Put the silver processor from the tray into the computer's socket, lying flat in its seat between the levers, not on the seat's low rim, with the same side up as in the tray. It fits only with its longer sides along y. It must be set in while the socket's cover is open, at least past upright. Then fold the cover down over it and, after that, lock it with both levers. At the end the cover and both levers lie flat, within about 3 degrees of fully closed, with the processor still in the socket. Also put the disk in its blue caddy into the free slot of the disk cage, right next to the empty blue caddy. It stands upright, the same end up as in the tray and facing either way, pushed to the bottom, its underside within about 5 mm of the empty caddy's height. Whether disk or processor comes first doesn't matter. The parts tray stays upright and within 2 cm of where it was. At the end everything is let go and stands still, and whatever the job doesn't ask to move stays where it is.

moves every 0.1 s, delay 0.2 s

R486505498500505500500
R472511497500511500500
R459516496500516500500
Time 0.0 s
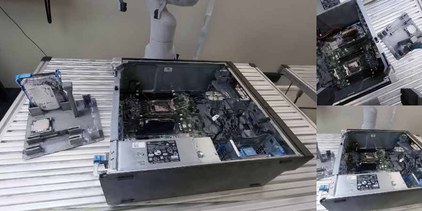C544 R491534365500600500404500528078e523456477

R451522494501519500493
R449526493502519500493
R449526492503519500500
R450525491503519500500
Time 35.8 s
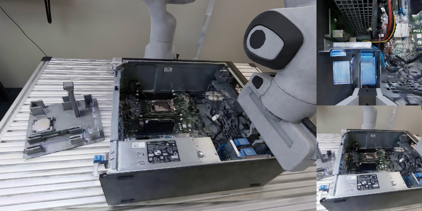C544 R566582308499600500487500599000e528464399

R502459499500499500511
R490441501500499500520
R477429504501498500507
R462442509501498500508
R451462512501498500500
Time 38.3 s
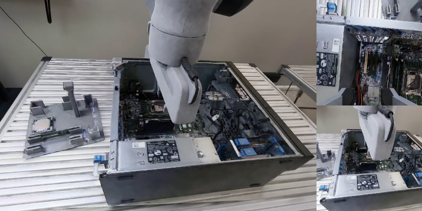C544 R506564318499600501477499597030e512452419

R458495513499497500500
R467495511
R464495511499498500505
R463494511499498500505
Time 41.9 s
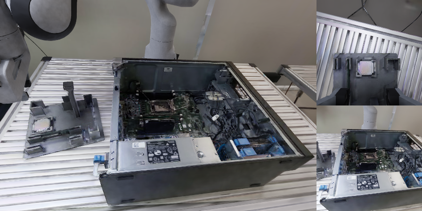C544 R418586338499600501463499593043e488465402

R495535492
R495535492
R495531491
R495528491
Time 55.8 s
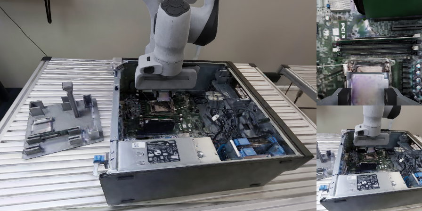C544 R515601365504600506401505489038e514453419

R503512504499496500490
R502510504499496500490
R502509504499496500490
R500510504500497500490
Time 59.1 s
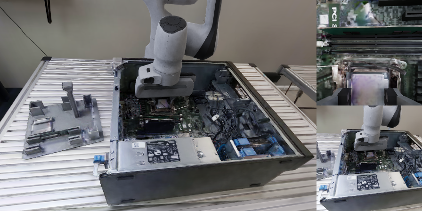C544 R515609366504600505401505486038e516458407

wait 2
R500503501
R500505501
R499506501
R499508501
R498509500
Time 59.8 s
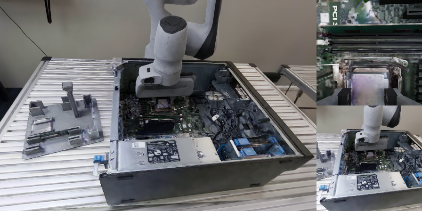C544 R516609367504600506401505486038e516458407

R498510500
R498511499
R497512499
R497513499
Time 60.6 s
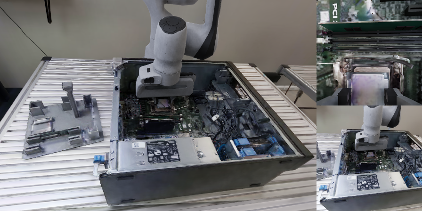C544 R516610367505600506401506487038e515458406

R498512497
R498511497
R498511498
R499509498
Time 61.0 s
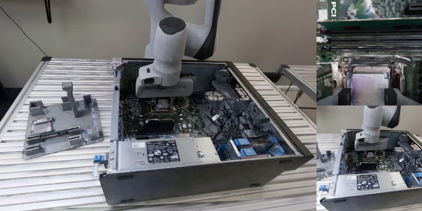C544 R515611367504600505401505486038e515459405

R500506496
R500503496
R500500500
hold
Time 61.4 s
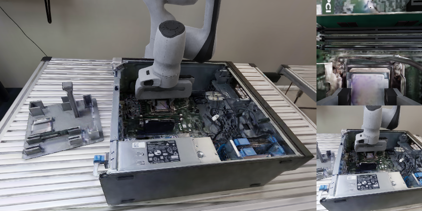C544 R515613367504600505401504486038e515460403

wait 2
R499500499
R497500499
R496501498
R494501497
R494501496
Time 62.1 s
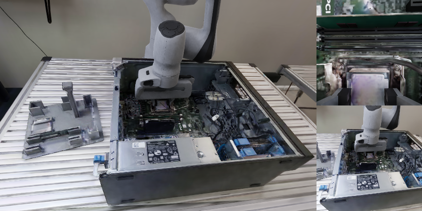C544 R515613367504600505401505486038e514460403

R493501496
R493501495
R493501493
R493501492
R493501492
R492501493
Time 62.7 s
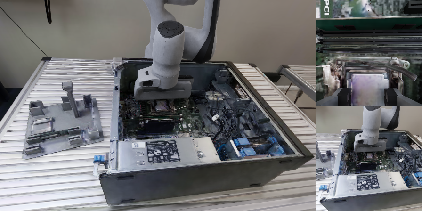C544 R515613366504600505401505486038e514460403

R492501495
R492501495
R492501495
R492501495
R492501495
R492501495
R492501495
R495499497501500501505
R497497499
R497497499501500501509
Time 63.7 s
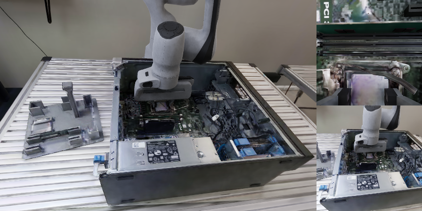C544 R515613366504600505401505486038e514460402

R497497499
R497497498
R497497498
R497497498
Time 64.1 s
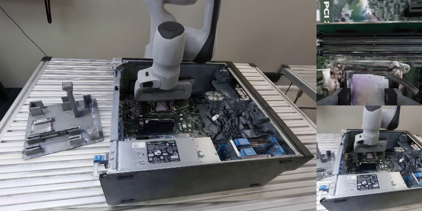C544 R515613366504600505401505486039e515460402

R497496499501500500514
R497496499
R497495499
R498494499501500500491
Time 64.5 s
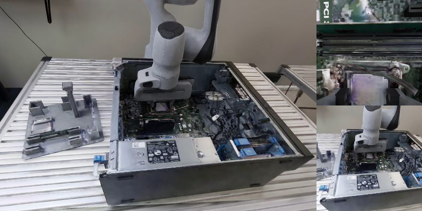C544 R514613365504600505401505486052e515460402

R498486499500500500493
R499478500
R510470502500500499514
R521464504500500498508
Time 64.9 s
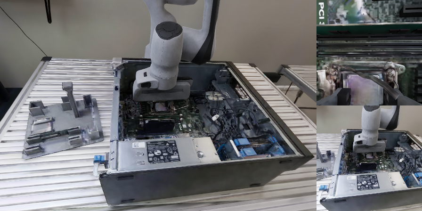C544 R513612365504600507401505486046e515459404

R534463507501500496517
R538466511501500495512
R536471514501500495507
R526478515500501497500
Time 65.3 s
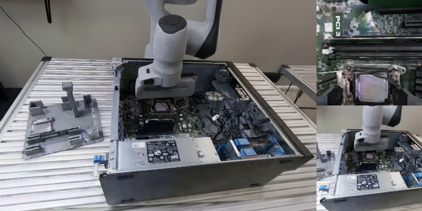C544 R519605363507599509401509486066e516456410

R522482515500501497512
R519485514501502498512
R519486514501502498507
R518486512
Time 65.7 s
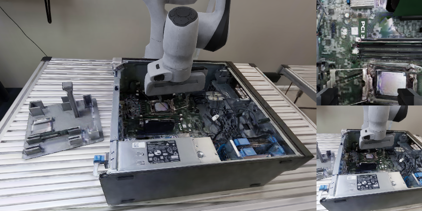C544 R525602365510599510402512485079e517453416

R517486511500502498500
R516486511500502498500
R515486511500502498500
R515486511500502498500
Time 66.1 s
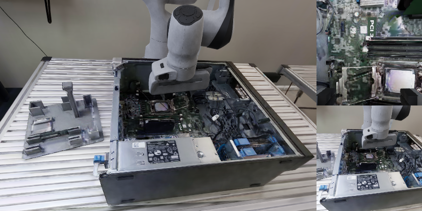C544 R529600366512599511402514485077e518453418

R513487510
R511488509
R508490509
R507491509
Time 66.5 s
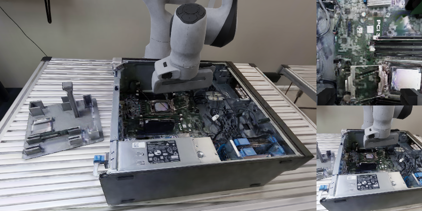C544 R531599366513598512402515485077e518452420

R506491509
R506491509
R505491509
R503493507
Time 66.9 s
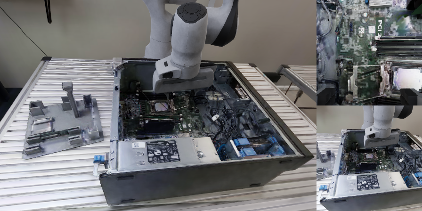C544 R532599366514598512402515486077e518452421

R501495505
R499498502
hold
R499502499
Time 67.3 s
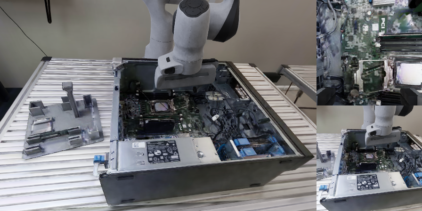C544 R533596369514598511402515487077e518451425

R500503498
R500503498
R500503498
R500503498
R500503498
R500503498
R500503498
R500503498
R500503498
R500502497
R500501497
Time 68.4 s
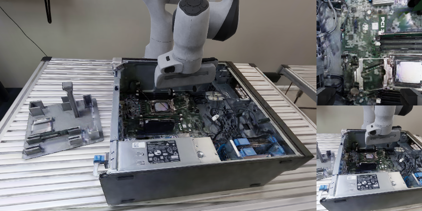C544 R533597369514598511402515487077e518451425

R500500497
R499500498
hold
hold
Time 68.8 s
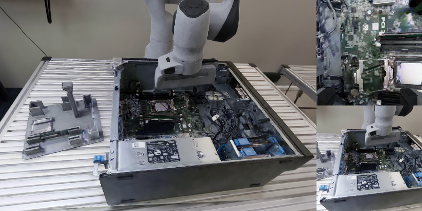C544 R533597368514598511402515487077e518451424

hold
R498508500
R497517499499500499500
R497523499
R498526499
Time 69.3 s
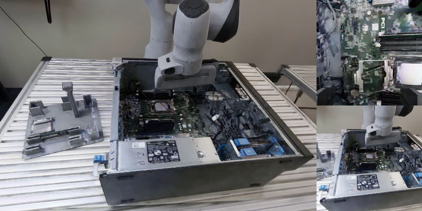C544 R532598368514598511402516488077e519452422

R500525499
R502523498
R501518498
R499513497
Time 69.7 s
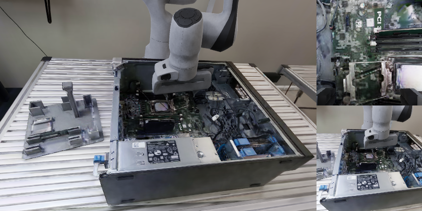C544 R531604369515598511402516488077e520454415

R497506497
R496500497
R497495497
R497491498498498501500
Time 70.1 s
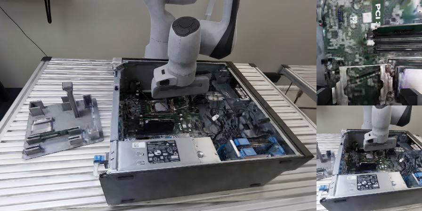C544 R531608368515598512402516488077e520456410

R496488498
R495486498498498502500
R494483498498498502500
R493481498498499503500
R491480500498499503500
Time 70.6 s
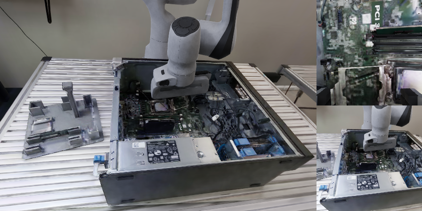C544 R530607368514598511402515487077e520456410

R490479502498500503500
R490480504499500503500
R490480506499499504500
R489481507499499504500
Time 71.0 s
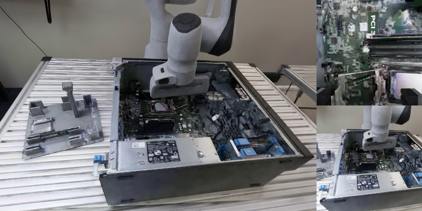C544 R528604365512599510402513487078e519455413

R489481508499499503500
R488482509499499503500
R487482509499499503500
R483482508499499504491
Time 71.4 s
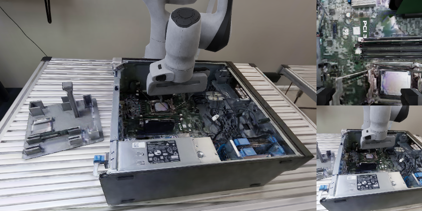C544 R525602364510599510401511488078e517454416

R479483508499499504491
R474485507499499504485
R469487506498499504487
R468490505498499503473
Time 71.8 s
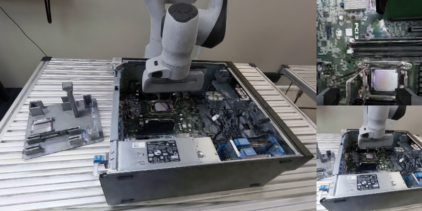C544 R520600364506599509401507487060e515453419

R468493504497499503490
R474497504497499502465
R479500504497497502485
R487506505498497501481
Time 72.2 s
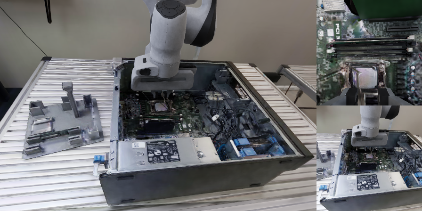C544 R510599363504600508401505490019e513452419

R493512506499496501500
R497512506500496501500
R499514506500497501500
R500513504
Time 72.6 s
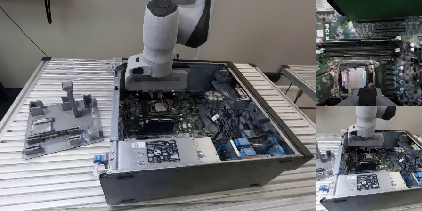C544 R507601363504600507401504488000e512453417

R500512503
R501510501
R502509501
R502510500
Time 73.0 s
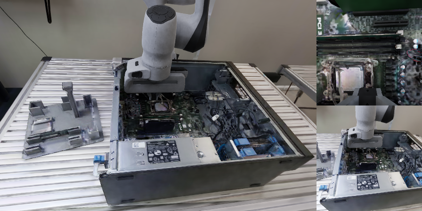C544 R506604364503600507401504488000e512454413

R503510499
R503509499
R504506499
R504504500
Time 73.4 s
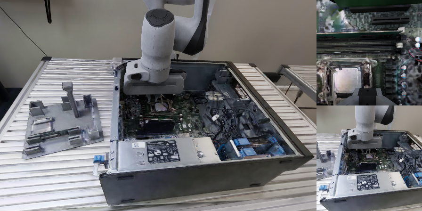C544 R505606364503600507401503488000e512456411

R504502500
R504501500
R504501500
R504501500
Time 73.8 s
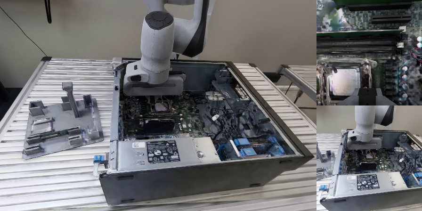C544 R505607364503600507401504488000e512456410

R503501500
R502501501
hold
hold
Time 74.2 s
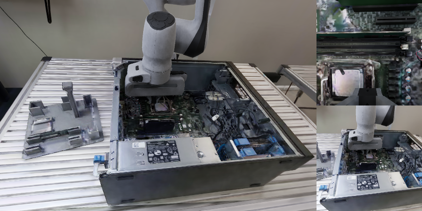C544 R507607364503600507401504486000e512456409

R498499500
R498499499
R498499500
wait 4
R500501499
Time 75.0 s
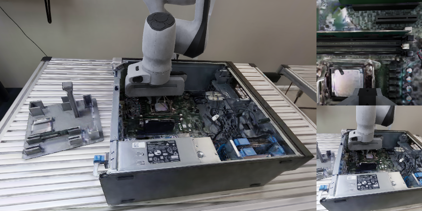C544 R506607364503600506401504486000e512457409

R500503499
R500504499
R500506499
R501506500
R501507499
R502507499
R502506498
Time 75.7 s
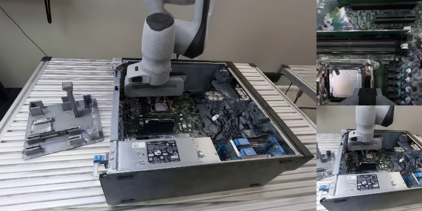C544 R506608364503600506401503487000e512457408

R502506498
R502506498
R502506498
R502506498
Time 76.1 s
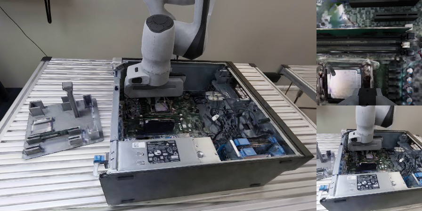C544 R506609364503600506401503486000e512458407

R503505498
R503505498
R503504498
R503504498
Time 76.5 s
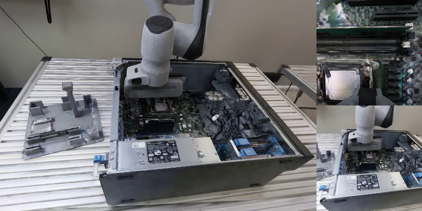C544 R506610364503600506401503487000e511458406

R503504498
R503503498
R502503498
R503502498
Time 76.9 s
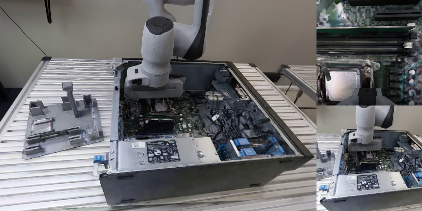C544 R506610364503600506401504486000e511458405

R503502498
R503501499
R504501499
R505491499500500500514
R507482499500500500514
R514472498500500500533
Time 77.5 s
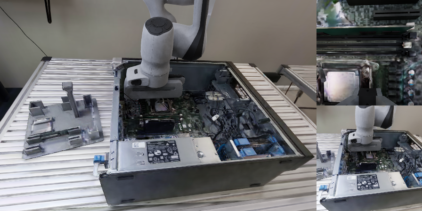C544 R506610364503600506401504487000e511458405

R500500500500500500525
R500500500500500500516
R501505502
R502505502
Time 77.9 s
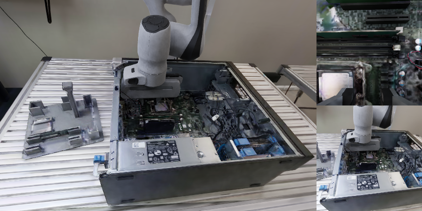C544 R503610363503600505401503487031e510458406

R502505502e500503495
R502505502
R503504502
R503504502
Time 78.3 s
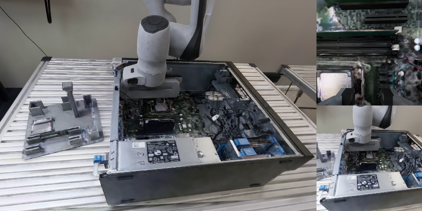C544 R503610363503600504401503487031e510458405

R504504502
R504504502
R503500502501500500468
R503497502501500500468
R501491502501500500482
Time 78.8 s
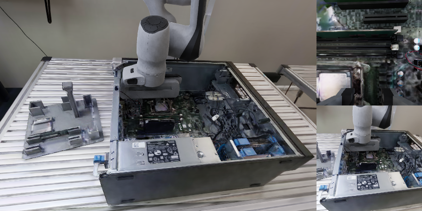C544 R503610363503600505401503487018e510458405

R500485502
R500473502
R500460503502500500500
R504450504
